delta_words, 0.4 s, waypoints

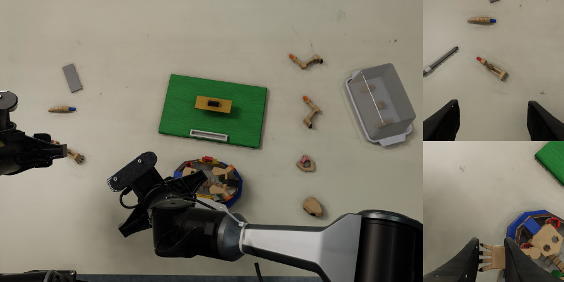R -105 753 162, -22 90 39, 81 -5 58, 23. L -313 671 222, -1 92 40, 100 -1 4, 57. Camera 865, -1 94 33, 100 1 0

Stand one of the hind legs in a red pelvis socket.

R down 6 ccw 1 close 10 L tipaway 0 close 1
